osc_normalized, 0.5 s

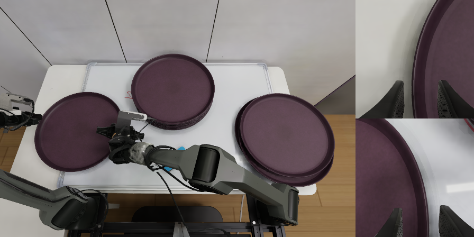R 288 216 62, 62 26 -74, -4 -93 -36, 29. L 337 562 72, 49 -20 -85, -24 -97 9, 26. Camera -1 -2 761, 42 -1 -91, -2 -100 0

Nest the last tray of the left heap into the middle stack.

[0.004, 0.001, 0.000, 0.000, 0.000, 0.000, 0.41, 0.000, -0.002, -0.003, 0.000, 0.000, 0.000, 0.48]
